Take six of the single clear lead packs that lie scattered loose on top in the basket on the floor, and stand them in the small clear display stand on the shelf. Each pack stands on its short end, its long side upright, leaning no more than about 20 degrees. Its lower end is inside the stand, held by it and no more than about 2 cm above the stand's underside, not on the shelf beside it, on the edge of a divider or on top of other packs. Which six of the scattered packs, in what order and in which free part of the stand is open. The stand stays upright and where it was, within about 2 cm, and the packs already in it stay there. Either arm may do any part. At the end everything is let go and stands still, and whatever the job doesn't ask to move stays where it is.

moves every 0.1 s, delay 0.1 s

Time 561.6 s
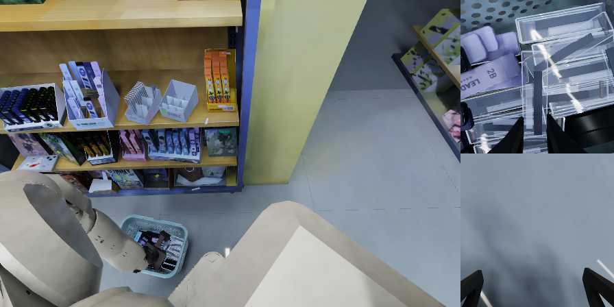C558 R643775256554563556578487439089e573642206 L425776293514596524587500450019e396617291 E540558

L495490499
L494479501
L494470502
L496457502
L496448502
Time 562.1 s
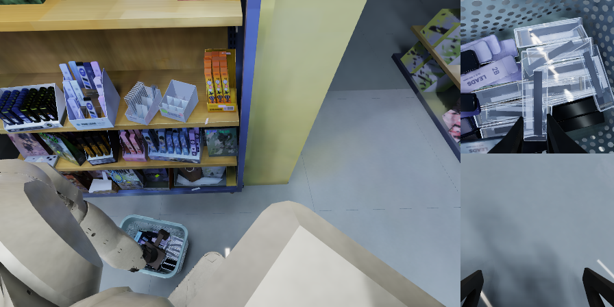C558 R643775256554563556578487439089e573642206 L426768293515596523587499451019e392611295 E540558

L496466500
L494488500
L495501498
L501502494
L500502495
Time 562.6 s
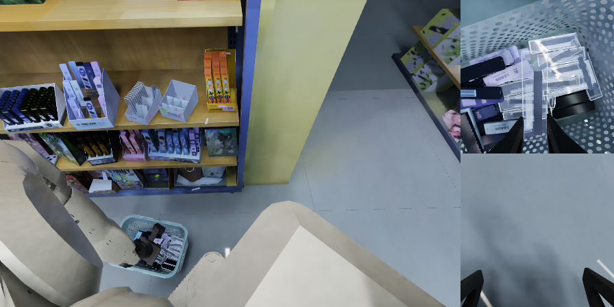C558 R643775256554563556578487439089e573642206 L425755296513596525587501451019e386600301 E540558

L499502495
L499501497
L500501498
hold
hold
